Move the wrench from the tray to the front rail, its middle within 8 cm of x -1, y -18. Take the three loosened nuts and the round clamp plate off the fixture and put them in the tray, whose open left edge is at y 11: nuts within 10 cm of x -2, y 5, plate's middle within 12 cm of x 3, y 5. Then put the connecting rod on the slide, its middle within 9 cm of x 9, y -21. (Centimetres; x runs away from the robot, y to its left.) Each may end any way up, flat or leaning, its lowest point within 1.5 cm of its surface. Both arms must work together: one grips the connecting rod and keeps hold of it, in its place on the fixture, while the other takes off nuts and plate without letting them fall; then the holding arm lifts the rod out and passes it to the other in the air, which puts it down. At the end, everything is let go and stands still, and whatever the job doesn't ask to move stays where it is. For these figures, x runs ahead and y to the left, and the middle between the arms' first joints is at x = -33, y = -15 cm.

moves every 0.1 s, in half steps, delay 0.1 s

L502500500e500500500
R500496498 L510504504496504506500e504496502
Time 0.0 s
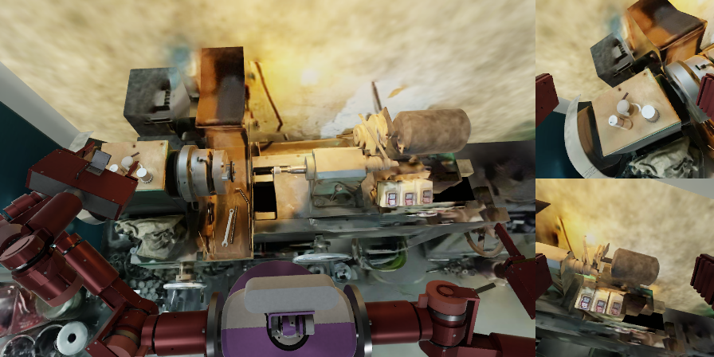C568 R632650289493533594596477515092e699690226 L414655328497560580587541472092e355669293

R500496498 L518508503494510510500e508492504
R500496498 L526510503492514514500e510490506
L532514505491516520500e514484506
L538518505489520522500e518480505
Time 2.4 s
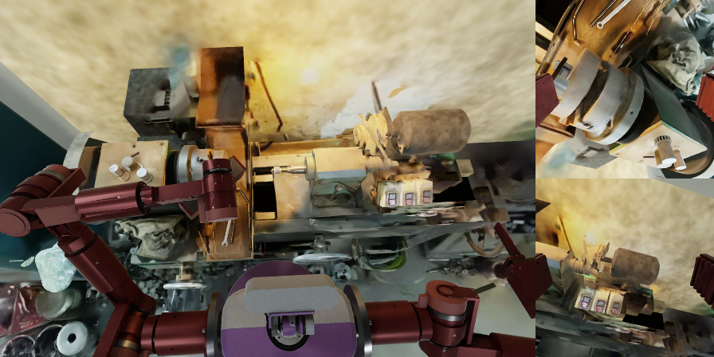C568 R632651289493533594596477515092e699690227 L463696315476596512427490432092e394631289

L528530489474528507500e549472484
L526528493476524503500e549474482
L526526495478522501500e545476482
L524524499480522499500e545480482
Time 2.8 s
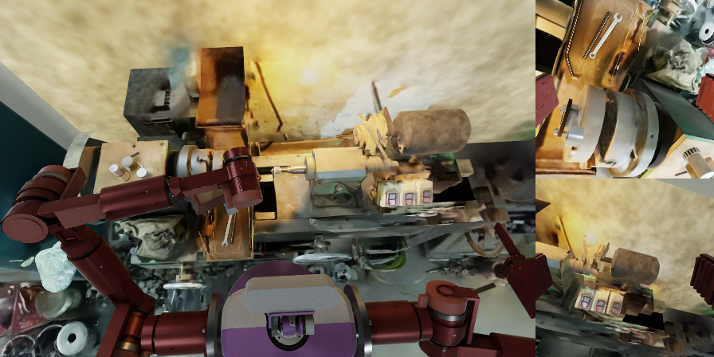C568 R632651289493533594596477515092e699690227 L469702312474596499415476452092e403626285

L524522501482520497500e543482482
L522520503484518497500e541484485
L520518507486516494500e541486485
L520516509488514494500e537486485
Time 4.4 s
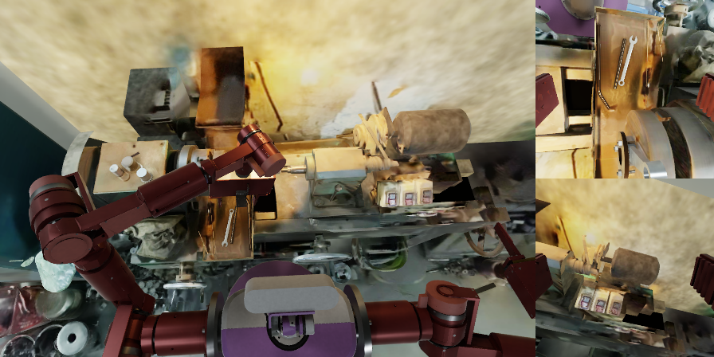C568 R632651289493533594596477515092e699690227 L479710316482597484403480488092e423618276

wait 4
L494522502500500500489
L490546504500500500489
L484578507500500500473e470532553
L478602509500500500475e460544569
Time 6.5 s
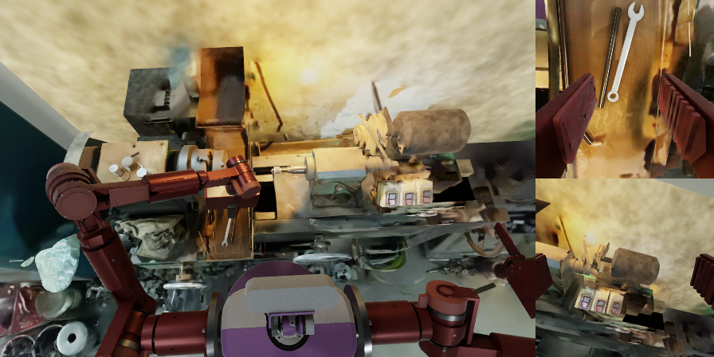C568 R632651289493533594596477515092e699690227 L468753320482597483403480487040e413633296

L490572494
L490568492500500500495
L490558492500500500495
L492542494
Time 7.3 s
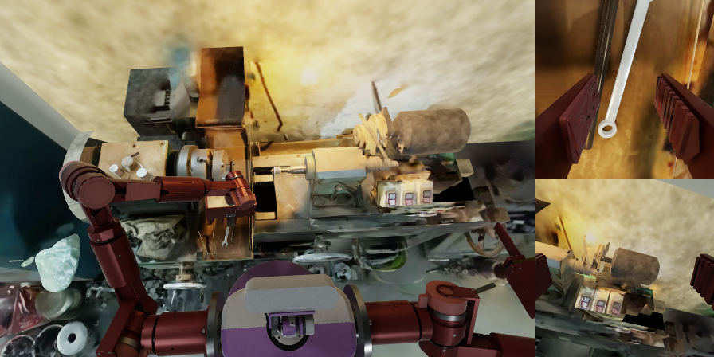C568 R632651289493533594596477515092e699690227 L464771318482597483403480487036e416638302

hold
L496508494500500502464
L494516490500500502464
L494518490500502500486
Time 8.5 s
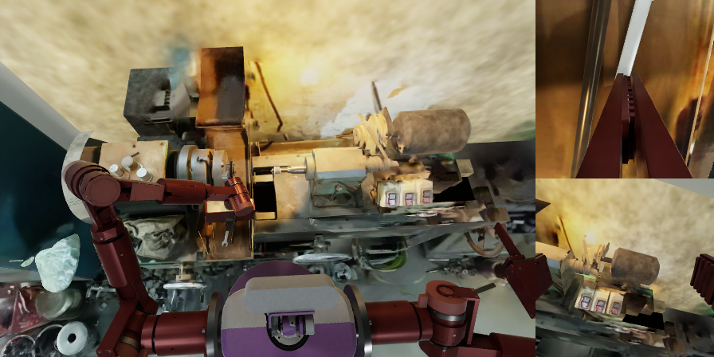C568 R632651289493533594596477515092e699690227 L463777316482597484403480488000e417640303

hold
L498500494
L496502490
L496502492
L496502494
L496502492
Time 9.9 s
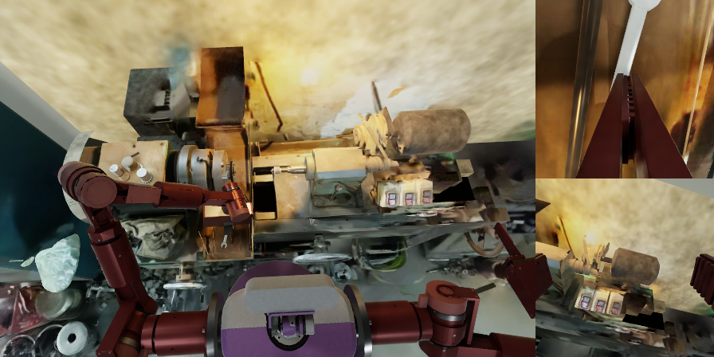C568 R632651289493533594596477515092e699690227 L461778312482597485403480488000e416638302

L498500494
L498500496
L498500496
L498500496
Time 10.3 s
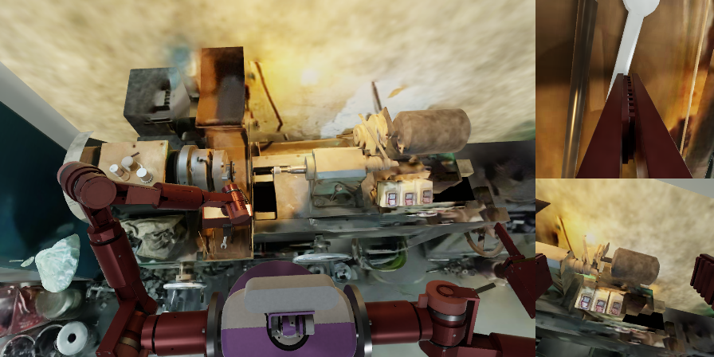C568 R632651289493533594596477515092e699690227 L461778311482597484403480488000e416638301

L498500496
L498500496
L498500496
hold
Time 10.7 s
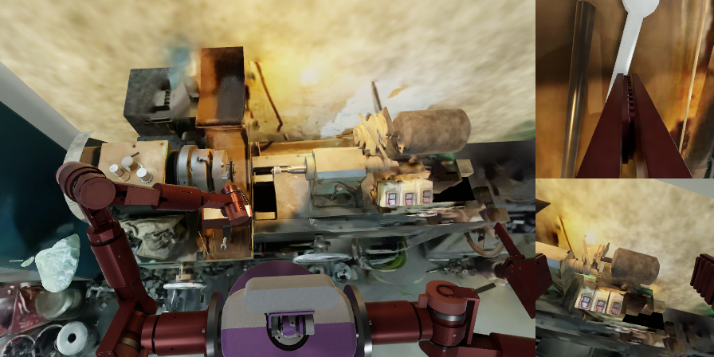C568 R632651289493533594596477515092e699690227 L461778310482597485403480488000e416638301

hold
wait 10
L502484502500500500514
L502466502500500500505
L502466498496504492504
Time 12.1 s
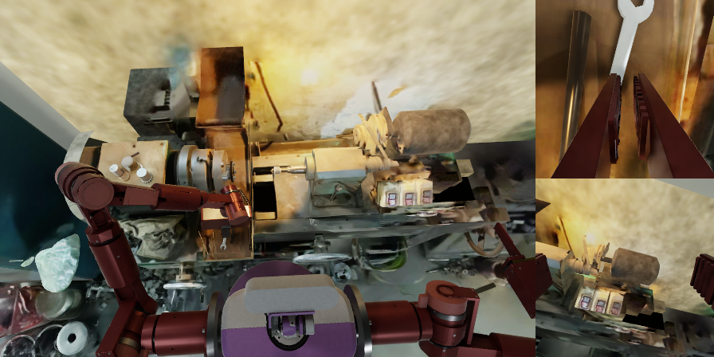C568 R632651289493533594596477515092e699690227 L460776310481597484403479488006e414637301

L504474496491508484507
L504478490487512478522
L502480486485514474519
L502490488489510478513
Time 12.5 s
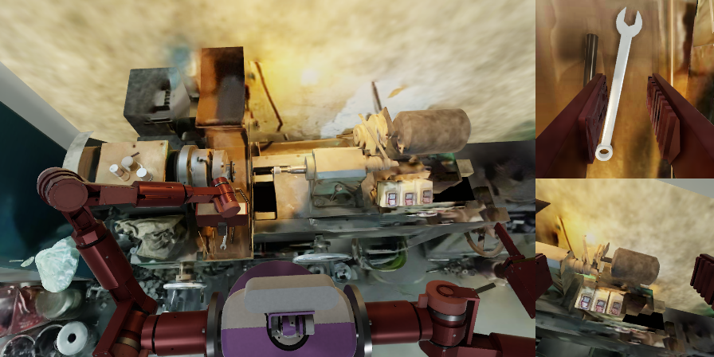C568 R632651289493533594596477515092e699690227 L461770308492597478400491497027e402639300

L502498490492506486508
L502510492496504492500
L500522494
L500514496
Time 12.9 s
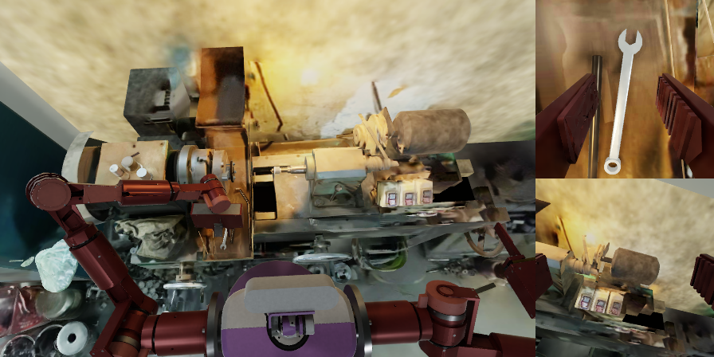C568 R632651289493533594596477515092e699690227 L461770306500596473400500501037e393643301

hold
hold
hold
L500510496500500500490
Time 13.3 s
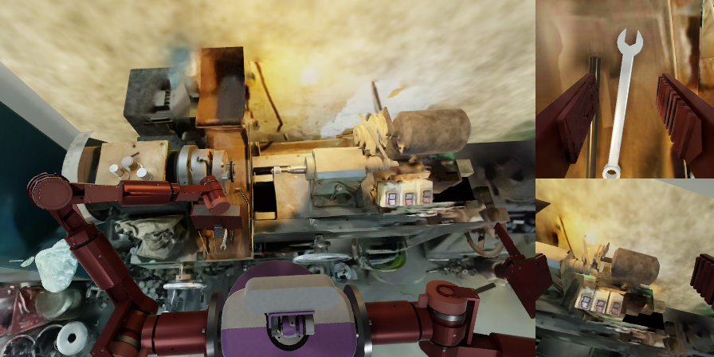C568 R632651289493533594596477515092e699690227 L461771305500596472400501501037e393644302

L502520490500500500490
L502524490
L500524492
L500520492
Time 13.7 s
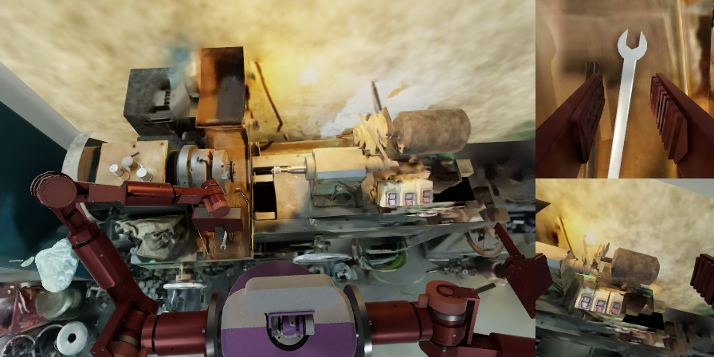C568 R632651289493533594596477515092e699690227 L461775304500596473400501501029e394645303

L500514494
L500510498
L500506500
hold
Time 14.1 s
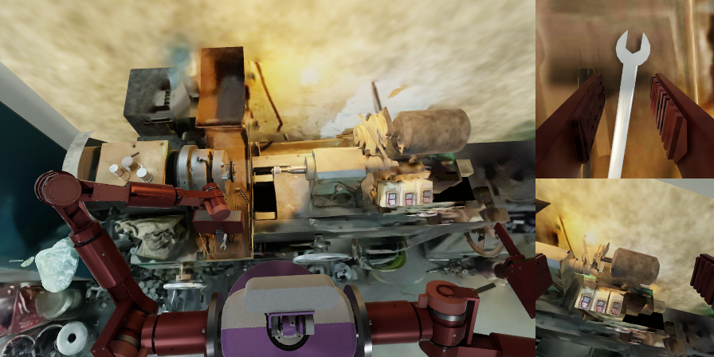C568 R632651289493533594596477515092e699690227 L461778303500596473400501501029e395646304

hold
hold
hold
L500500500500500500471
L500500500500500500471
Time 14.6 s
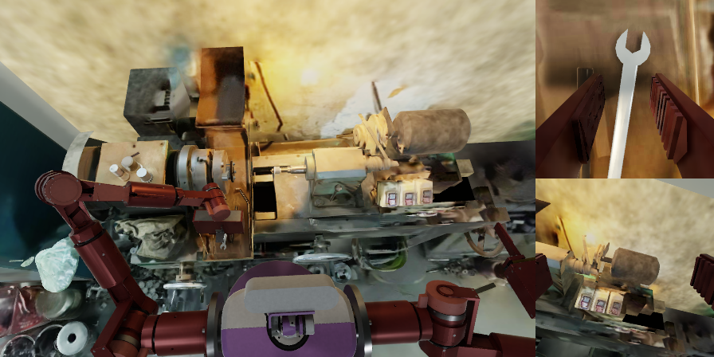C568 R632651289493533594596477515092e699690227 L461779303500596473400501501025e395646304

L500500500500500500479
L500500500500500500479
L500500500500500500479
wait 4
L502480502
L504460504
L512444510500496500490
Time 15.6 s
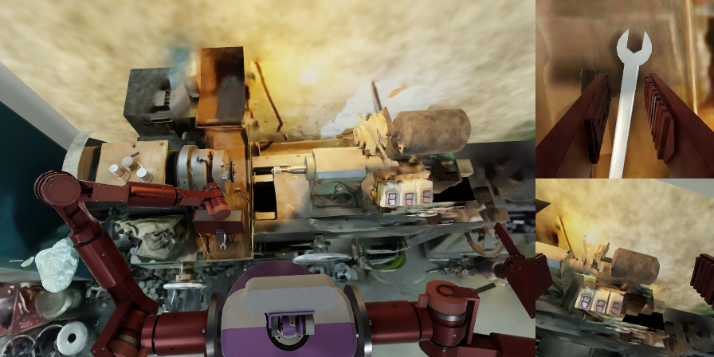C568 R632651289493533594596477515092e699690227 L461776303500596472400501502021e395645303

L516434511500492500490
L533452515502478500490
L547472516502466500490
L559480518500456500490
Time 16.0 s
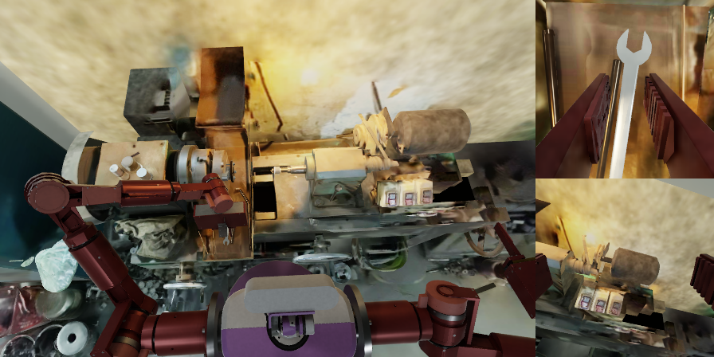C568 R632651289493533594596477515092e699690227 L466765305503596473401500489021e395640299

L569484522500446500490
L571488522500444500490e524496503
L571488522502444500490e520502505
L573490519502446498490
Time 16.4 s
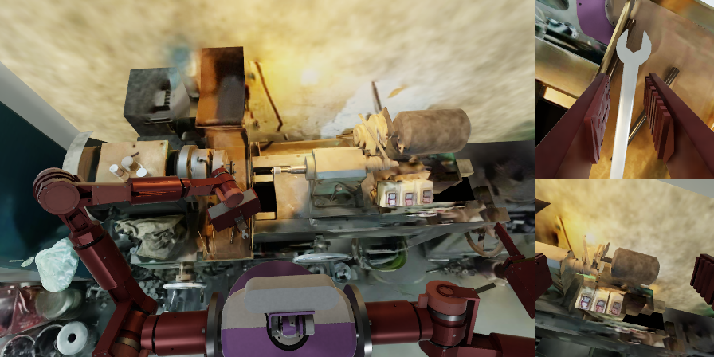C568 R632651289493533594596477515092e699690227 L481762310514596477414500449021e402637298

L573490519500446498490
L571500518500444500490
L571512514502446500490e548496502
L572522512502446500490e552504506
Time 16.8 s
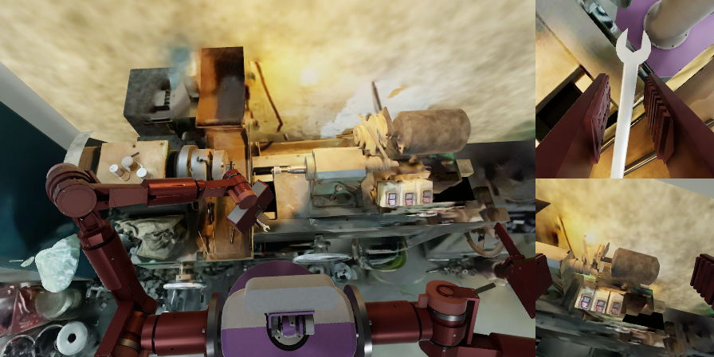C568 R632651289493533594596477515092e699690227 L497761314523596485444501417021e413634297

L572532506500446498490
L572538504500446500490
L572538506502446500490
L562536504502452500490e589500479
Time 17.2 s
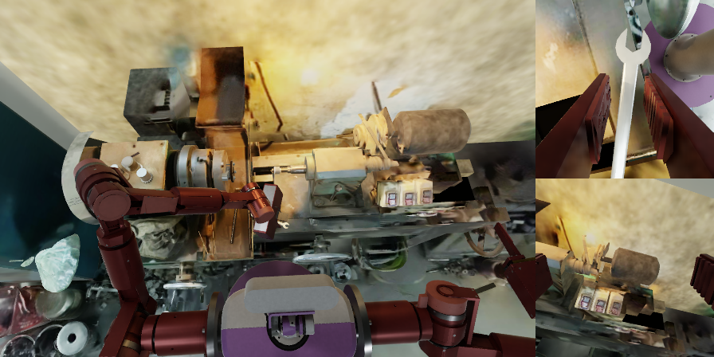C568 R632651289493533594596477515092e699690227 L513768316528596496483501401021e430633295

L554532504502458500490e576510485
L540536501500472500490
L524540499500486502490
L514536500500494502490
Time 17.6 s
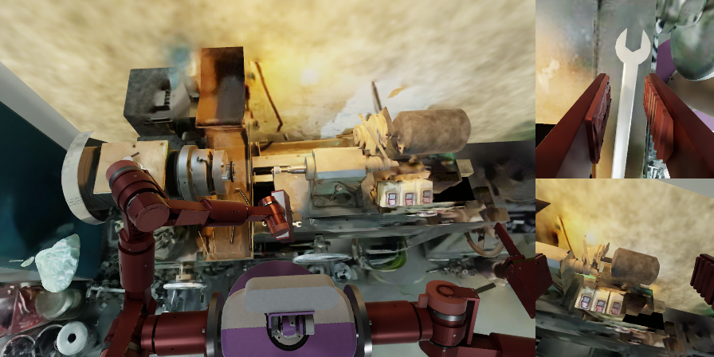C568 R632651289493533594596477515092e699690227 L523775316527596504511502401021e446634292

L506530500e507524522
L502518500500500500514e493516522
L502506498500502500513
L500500498500500500506
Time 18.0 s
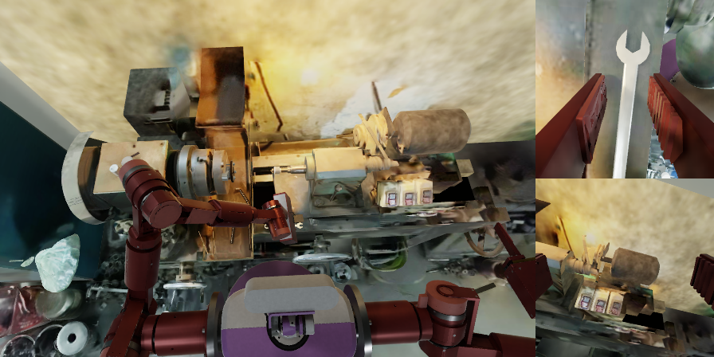C568 R632651289493533594596477515092e699690226 L525780317527596505513502401030e449637294

hold
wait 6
R484508515496502504500 L494478500
R469516529490502506500 L488458498
R448528548484504511500 L478430501498488500500
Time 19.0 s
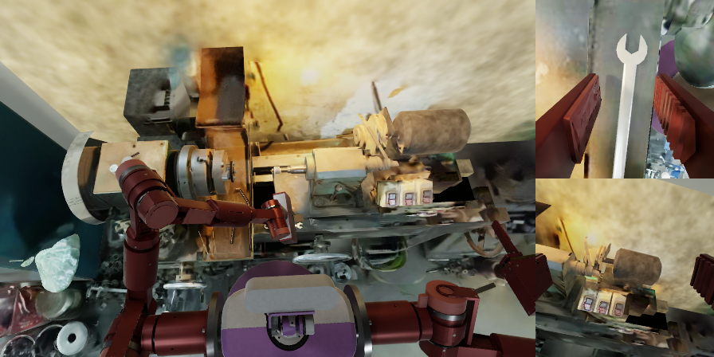C568 R630651291493535594597480515092e698687225 L524777316527596505513502401034e447635293

R430536562480506515500 L468410501496478502500e425460483
R420540573477506517500 L458400503494466504504e421458475
R417544579475508517500 L456398506494456504500
R411546577476504515500e453388484 L456396508494454504500
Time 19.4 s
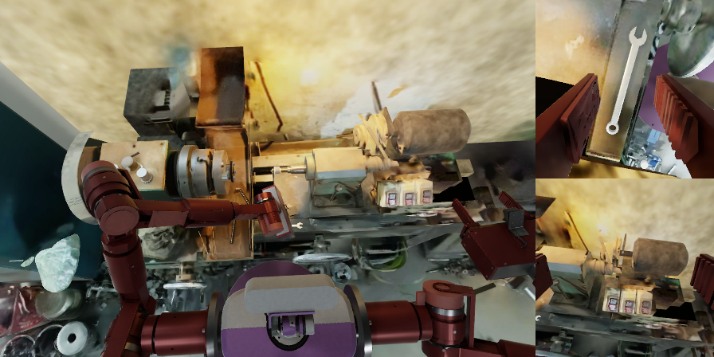C568 R614658305491547588599495513092e694672222 L517759317523597507533498406036e433627288

R409548575476502513500e446386496 L452398508492454504500e437466460
R406552569478498509494 L452398508492454506506e435476468
R402556561482492505494 L452398508492454504506
R402562551484486499492 L450404512494452504505
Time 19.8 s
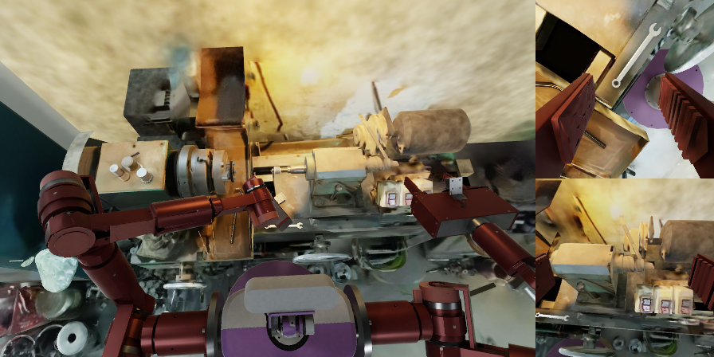C568 R594669320486560579599506513088e683649223 L506737318517598508565495424041e422619278

R400568546484482495493 L447408518496450504500
R397568538488476490489 L443414524496450504505e455492480
R399570530492472486491 L439420526496450506500e454500494
R399570520493468484487e432440566 L437430532496448506500
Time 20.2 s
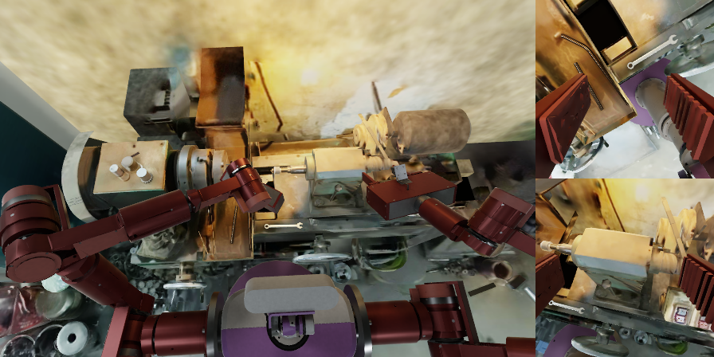C568 R572683329477568569596504528075e671632237 L494717322510599509589495455048e414615269

R398572516495464482489e428446571 L435434536498448504500
R400570513499462482486 L437440536498450504507e476500493
R400570509499460484489 L439444536498454504507e474506507
R402568507502456488487 L443472536498470504500
